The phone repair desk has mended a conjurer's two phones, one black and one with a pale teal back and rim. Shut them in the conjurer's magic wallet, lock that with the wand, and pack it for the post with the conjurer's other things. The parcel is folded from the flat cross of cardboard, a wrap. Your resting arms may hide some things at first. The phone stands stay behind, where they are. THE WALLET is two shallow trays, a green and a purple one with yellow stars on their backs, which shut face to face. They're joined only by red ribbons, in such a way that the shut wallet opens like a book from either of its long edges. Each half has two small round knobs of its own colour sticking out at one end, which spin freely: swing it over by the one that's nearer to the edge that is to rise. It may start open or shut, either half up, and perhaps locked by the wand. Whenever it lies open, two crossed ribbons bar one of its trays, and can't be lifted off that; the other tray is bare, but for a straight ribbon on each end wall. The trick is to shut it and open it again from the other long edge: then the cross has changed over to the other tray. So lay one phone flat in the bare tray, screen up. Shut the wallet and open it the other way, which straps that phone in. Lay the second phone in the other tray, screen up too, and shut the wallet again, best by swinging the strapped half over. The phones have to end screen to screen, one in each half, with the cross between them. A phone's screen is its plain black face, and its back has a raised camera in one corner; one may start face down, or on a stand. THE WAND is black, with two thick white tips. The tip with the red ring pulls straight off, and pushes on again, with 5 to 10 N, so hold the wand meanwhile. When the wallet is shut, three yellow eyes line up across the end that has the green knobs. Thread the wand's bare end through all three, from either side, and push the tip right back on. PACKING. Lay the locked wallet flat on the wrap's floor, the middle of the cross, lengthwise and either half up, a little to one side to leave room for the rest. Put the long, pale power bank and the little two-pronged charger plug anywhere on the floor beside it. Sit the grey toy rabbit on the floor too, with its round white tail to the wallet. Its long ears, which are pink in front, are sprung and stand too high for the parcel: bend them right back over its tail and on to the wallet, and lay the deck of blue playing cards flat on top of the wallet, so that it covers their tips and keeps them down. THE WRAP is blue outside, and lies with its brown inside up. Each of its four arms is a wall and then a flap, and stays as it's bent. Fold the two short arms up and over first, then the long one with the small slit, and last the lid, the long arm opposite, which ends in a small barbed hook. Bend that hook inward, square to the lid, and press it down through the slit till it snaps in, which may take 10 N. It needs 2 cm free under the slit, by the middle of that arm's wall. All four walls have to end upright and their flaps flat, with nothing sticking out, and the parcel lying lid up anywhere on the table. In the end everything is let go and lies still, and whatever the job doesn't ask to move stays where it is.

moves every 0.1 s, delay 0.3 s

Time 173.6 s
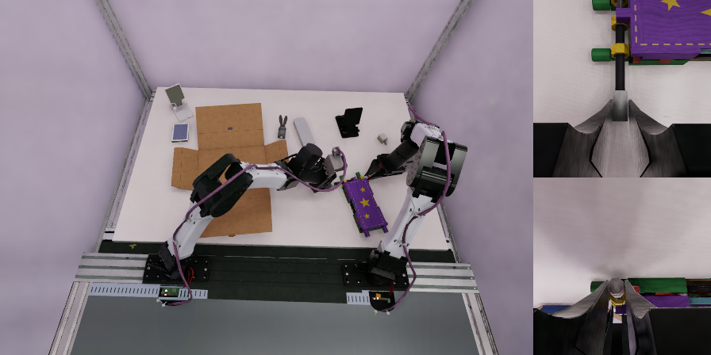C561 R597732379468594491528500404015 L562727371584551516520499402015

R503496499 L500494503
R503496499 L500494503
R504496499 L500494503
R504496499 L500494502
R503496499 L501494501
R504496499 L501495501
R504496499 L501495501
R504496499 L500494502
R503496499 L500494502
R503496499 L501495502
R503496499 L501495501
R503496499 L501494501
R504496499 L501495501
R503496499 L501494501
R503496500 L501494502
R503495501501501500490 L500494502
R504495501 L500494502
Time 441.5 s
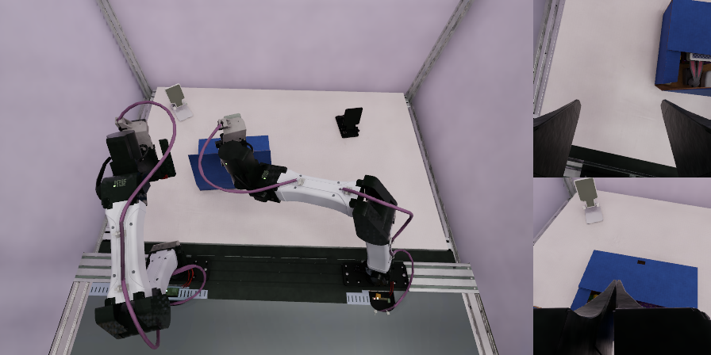C561 R474672377466516593594505534000 L423676358486562577598499519083

R525463501502500503500 L524484501492504499482
R528457510502501504506 L527490497489504500483
R530453515502501505507 L530491498488505501487
R536451520503502505511 L534493496489506502482
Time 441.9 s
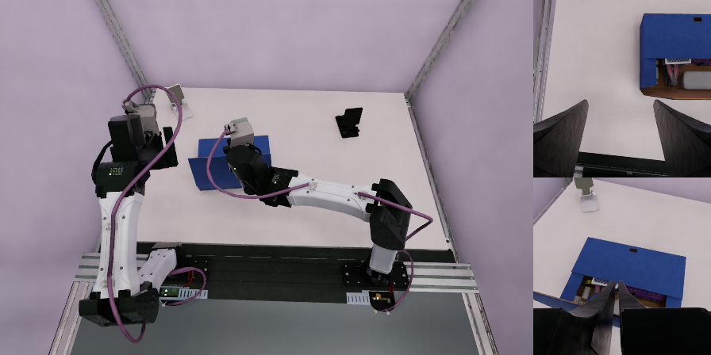C561 R480672373465520592594502535003 L430666361494561579600500508067

R537450519503502505507 L532500494488505504483
R537450519504502505505 L533503491488505505488
R525455512504501505500 L520504492491502504500
R526456511504501505507 L519508491492501505483
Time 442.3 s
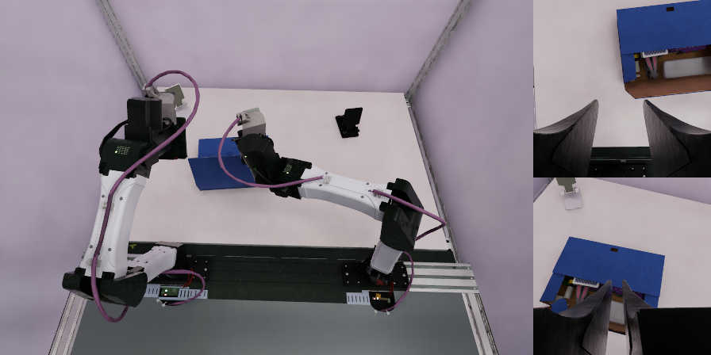C561 R490669378469525592595499532012 L443661364503568574600501495040

R528456511504501505507 L519512489492501506483
R536452514505501505505 L529513489491504508487
R528450511506501507500 L522511492493502506500
R531451510506501507507 L518514492494501507489
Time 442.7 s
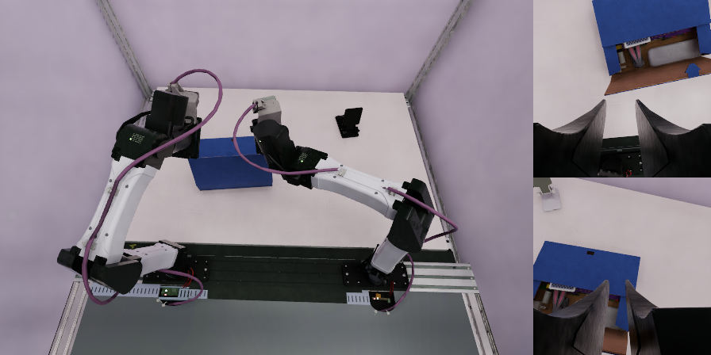C561 R501667383475528592596496527018 L454661363507573568599504485023

R530455507506501506507 L516517490495501508489
R536458509505501505505 L523520487495503510493
R528459507506501505500 L517519490495502509500
R532462506505502505507 L513524490495501510496
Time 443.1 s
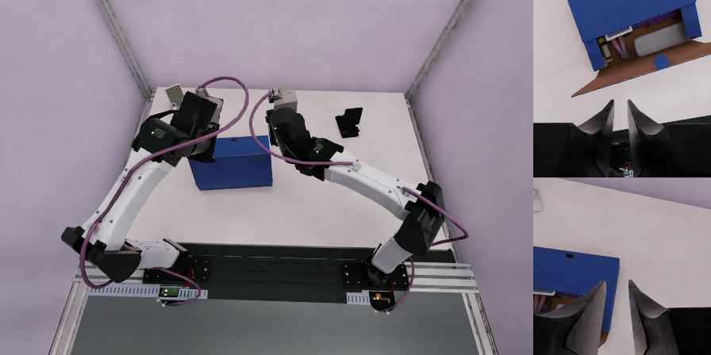C561 R511664387479531593597495523025 L464665361509578562597508475007

R532465503504501504507 L511527490496500510500
R538467504504501503506 L516533487496502512500
R530467503505501504500 L512531489496501510500
R533468502505501503507 L508532492497500510500
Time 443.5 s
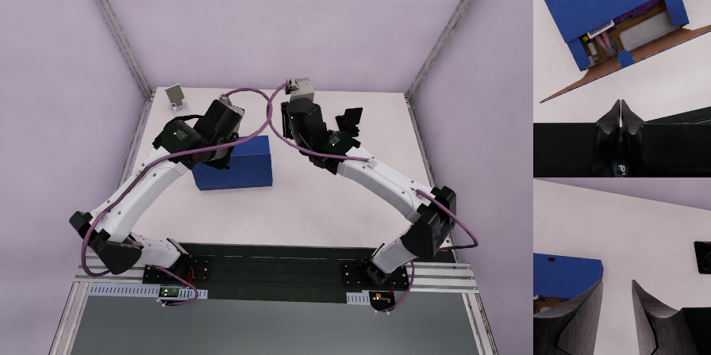C561 R522661390484533593598495519031 L473668358510580559593513467000

R532470499504501503507 L506531494499499508500
R538472499504501502505 L509535493500500509500
R530471499505501503500 L507529495500499508500
R532471498505501503507 L503525498500498507500
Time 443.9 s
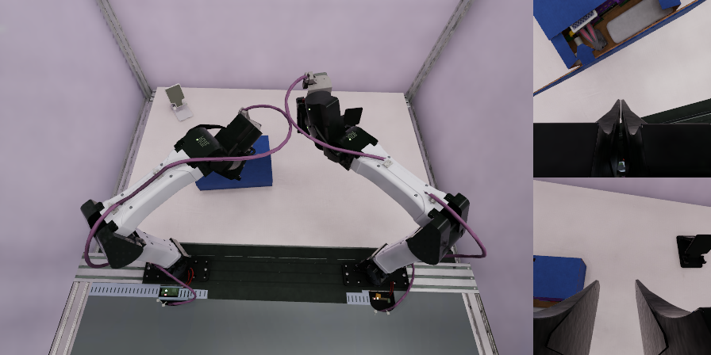C561 R533659392488535593599494515036 L479675354508583555590518460000

R531472495505501503507 L498519500501496505500
R538475494504502502505 L497519499501497505500
R529474496505501502500 L495517499501497505500
R530474494505501503507 L495513499501497504500
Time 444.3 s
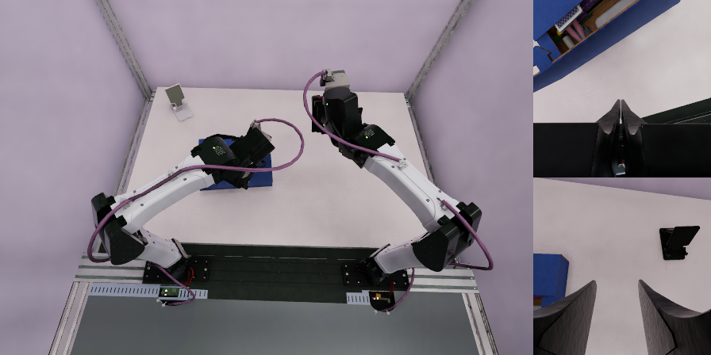C561 R545659392493539592599493511044 L484683351506584554587522456000

R529476492504501502507 L493510501501496504500
R536479489503502502505 L492509501500496504500
R528476492505501502500 L492510500500496505500
R528478490505501502507 L491510500500496505500
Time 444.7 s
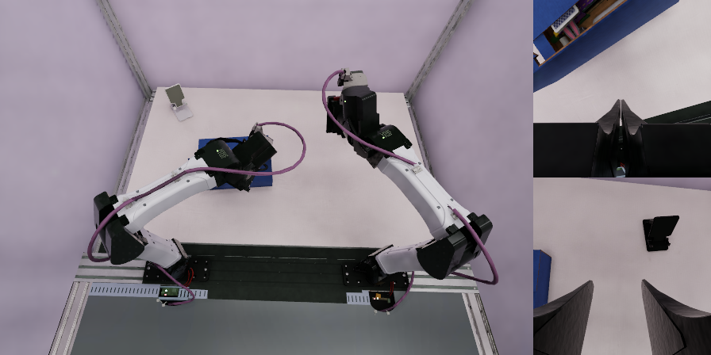C561 R556660390497543590600493506051 L484685351506584554587523455000

R527480488505501502507 L492510500500496505500
R534484485503502502505 L491509500500496504500
R526481489505502502500 L491509500500496504500
R525481487505501502507 L491509500500496504500
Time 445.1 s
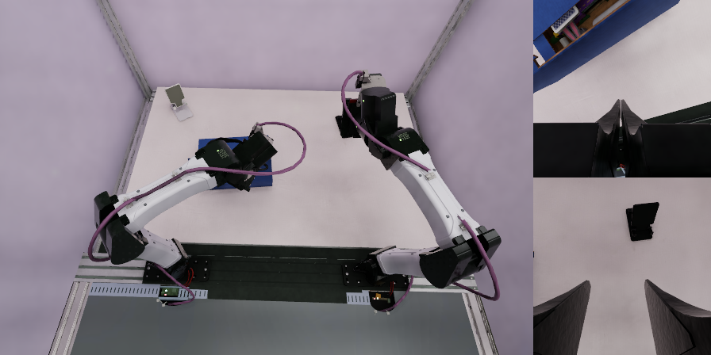C561 R567660387502547588600493501057 L485685351506584554587523456000

R523484485505501502507 L492509499500497504500
R530488481503502501505 L492509499500497504500
R524484486505502501500 L492508499500497504500
R521485485505501501507 L493506500501497504500
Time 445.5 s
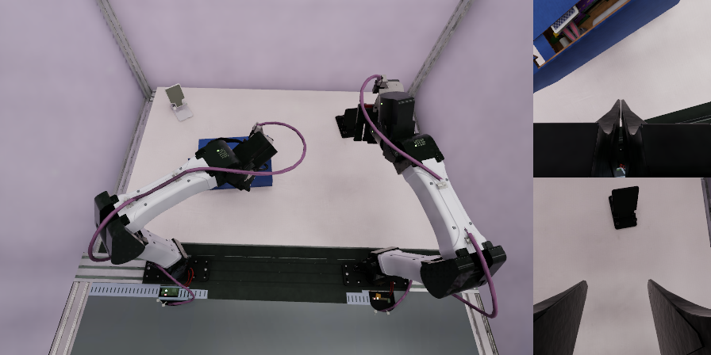C561 R578662382507550586600493496064 L485685351506584554587523456000

R520488483504501502507 L493505500501497503500
R525494478502502502505 L493506500500497503500
R520489484504502501500 L494506500500498503500
R516491483505501501507 L494506499500498503500
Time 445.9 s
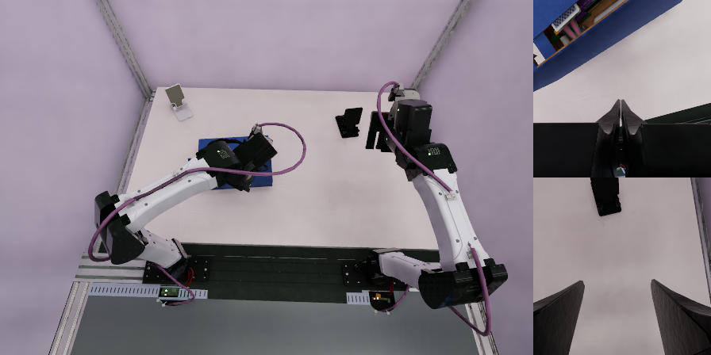C561 R587665375511554583599494491070 L484686351504584554587524457000

R514494481504501501507 L494506499500498503500
R518499477503502502505 L494506499500498503500
R515493483504502501500 L494506499500498503500
R510493487505500501507 L494506499500498503500
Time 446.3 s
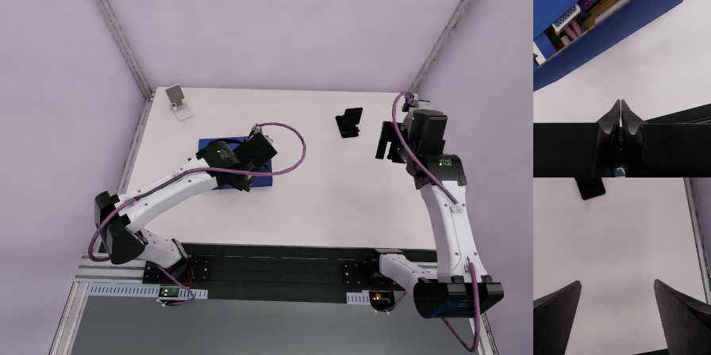C561 R595669368515559579599495485076 L484686351504584555587524457000

R505495491506499501507 L494506499500498503500
R505498491505499501505 L494506499500498503500
R507495492506500500500 L494505499500498503500
R505490496507499500500 L496502500
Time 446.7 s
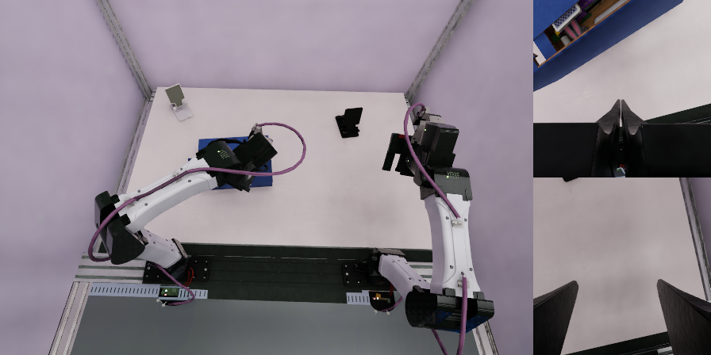C561 R600673360518563576598497479083 L484686351504584555587524457000

R503487500508498499500 L498501500
R502487502507498499500
R501486504508498498500
R501487504508498498500
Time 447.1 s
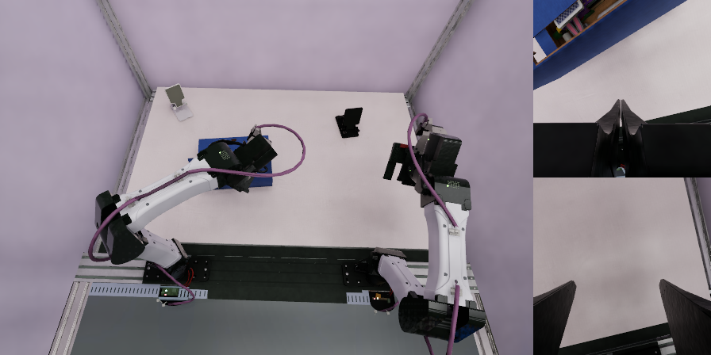C561 R603678355519566573597499476085 L483687351502584555587525458000

R502488503508498498500
R503487504508498498500
R502484506508498498500
R501482508508498498500
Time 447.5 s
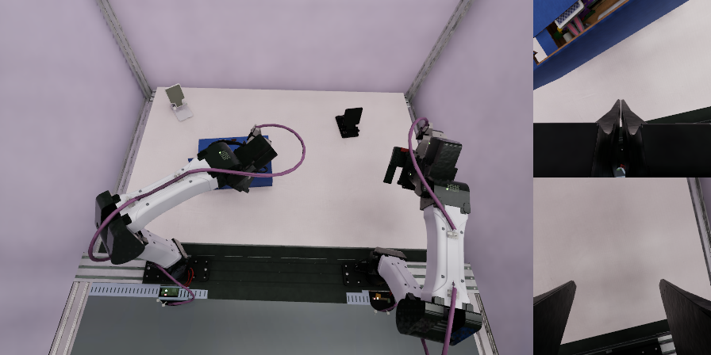C561 R603680353519567572597499476085 L483687351502584555587525459000

R500481509509497498500
R500480509509497498500
R500480509509497498500
R500480509509498497500
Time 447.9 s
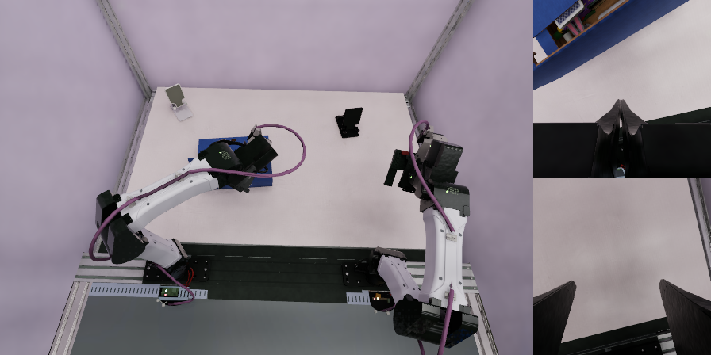C561 R604682352519568571597500475085 L483687351501584555587526459000

R500480509509498497500
R500480509509498497500
R501480509509498497500
R501480509509498497500
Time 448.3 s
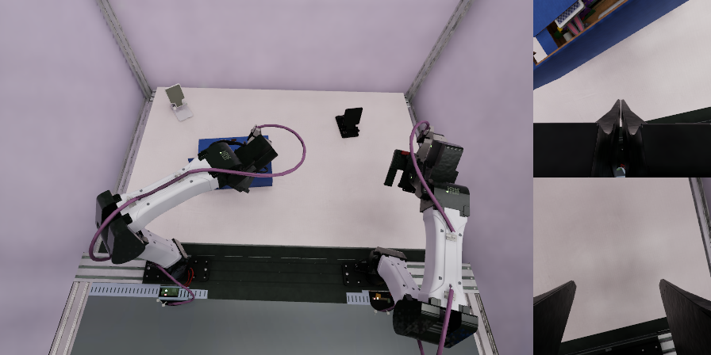C561 R604682352518568571597500475085 L483687351501584555587526459000

R501480509509498497500
R501480509509498497500
R501480509509498497500
R501481509509498498500
R501482510508498498500
R501482510508498498500
R501482510508498498500
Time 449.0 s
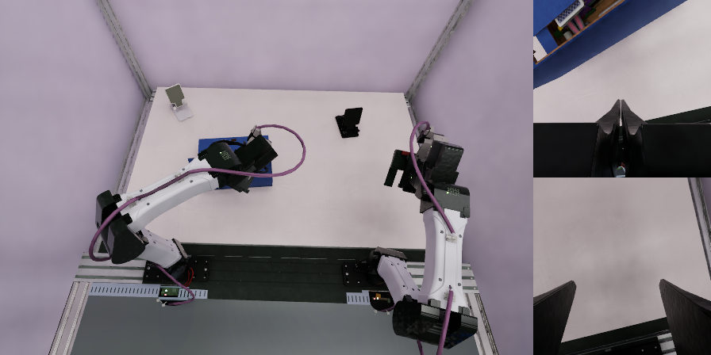C561 R604682351518567572597500475085 L483687351501584555587526459000

R501482510508498498500
R501482510508498498500
R501482510508499498500
R501482510508499498500
R501483510508499498500
R501483509508499498500
R501483509507499498500
R501483509507499498500
R501484509507499498500
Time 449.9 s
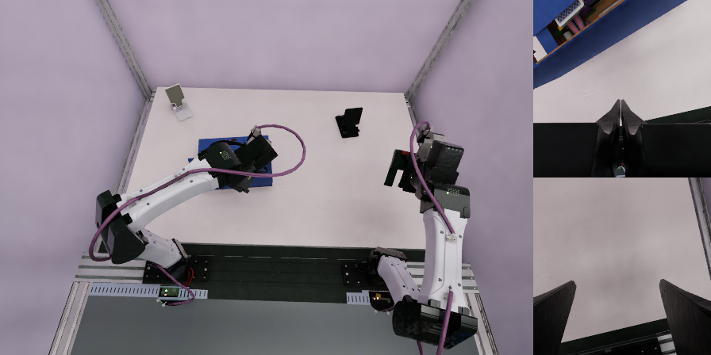C561 R603681352518567572597500476085 L483687351501584555587526459000

R501484508507499498500 L500501499
R501484508507499498500 L500503497499501501500
R501484509507499498500 L499509501498500503500
R501484509507499498500 L497516505496498505500
R501484509507499498500 L495521512495495507500
R501484509507499498500 L494522518494493508500
R501484508507499498500 L492516524496491506500
R501484508507499498500 L494507527498490503500
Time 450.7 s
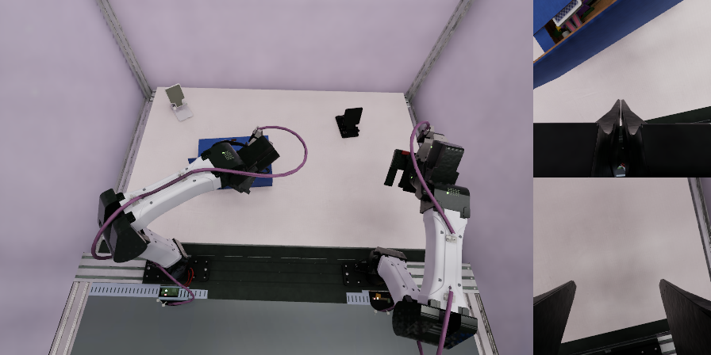C561 R603681352518567572597500476085 L483689351499585553586528458000

R501486506505499498500 L497496531501491499500
R501488504505499499500 L499489534503491497500
R501489504504499499500 L497490536502491497500
R500489504504500499500 L496491536502492498500
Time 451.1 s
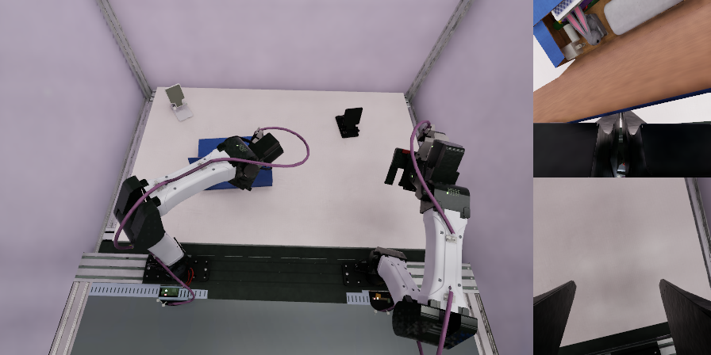C561 R604680353518565574597500476085 L480697356487588547586533462000

R500489503504500499500 L495493536501493498500
R500489503504500499500 L495493533501495498500
R502489503504500499500 L496493527501496498500
R501490503503500499500 L497493522
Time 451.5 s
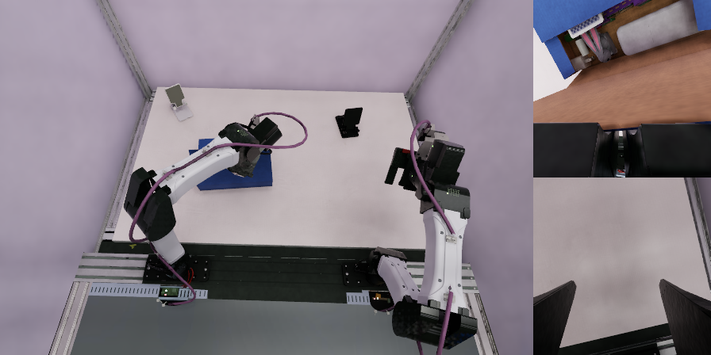C561 R604680353518564574597500477085 L480696366483587546590532472000

R501490503503500499500 L498493519501499498500
R500490503503500499500 L498493518
R501490503503500499500 L498493518501499498500
R501490503503500499500 L498492519
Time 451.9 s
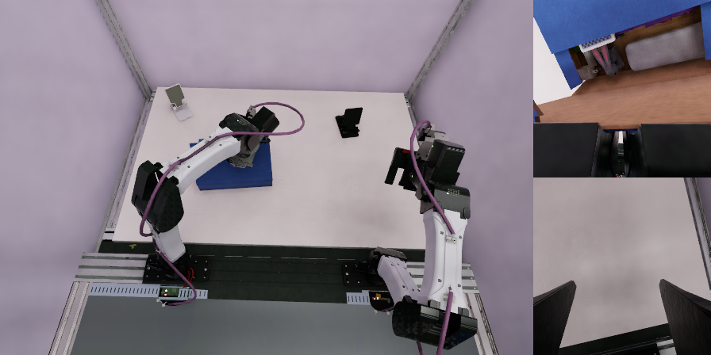C561 R604680353518564575597500477085 L479696373481587546592532477000

R502490503503501499500 L498491520502499498500
R501490503503500499500 L497491520503499498500
R501490503503500499500 L497490519504500498500
R502490503503501499500 L498490517504500498500
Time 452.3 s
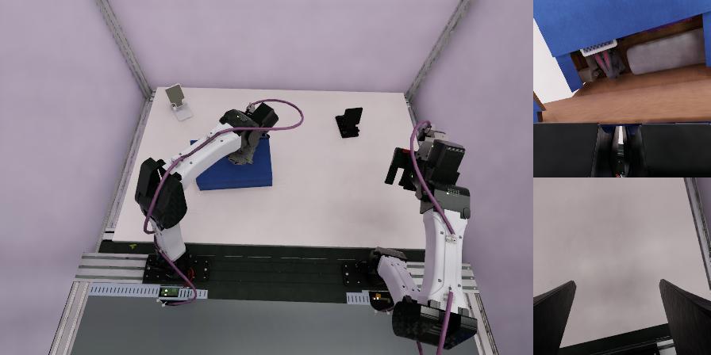C561 R604680353518564575597500477085 L478696375481588544592532478000

R501490503503500499500 L499490515504501499500
R501490503503500499500 L500491514504501498500
R502490503503501499500 L500491514504501498500
R501490503503500499500 L500491514504501498500
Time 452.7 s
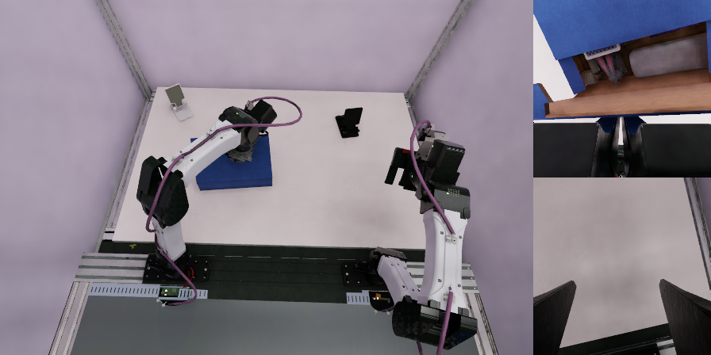C561 R604680353518564575597500477085 L478696377480588543593532479000

R502490503503500499500 L500491514504501498500
R502490503503501499500 L500491514504500498500
R501490503503500499500 L500491514504500498500
R500490503503500499500 L500491514504500498500
R501490503503501499500 L500491513504500498500
R501490503503501499500 L500491513504500498500
R502490503503501499500 L501492512504500498500
R501490503503500499500 L501493510503501498500
R501490503503500499500 L502494509503501498500
